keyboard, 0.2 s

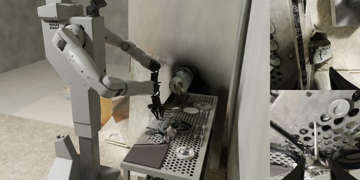R 172 779 1574, 20 91 -37, 88 0 47, 36. L 143 712 1889, -9 98 -16, -90 -1 43, 44. Base. Head 0 52. Camera 849, 0 34 94, 100 0 0

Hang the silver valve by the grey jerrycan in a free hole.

R> f3 w3 i2 j1 x5
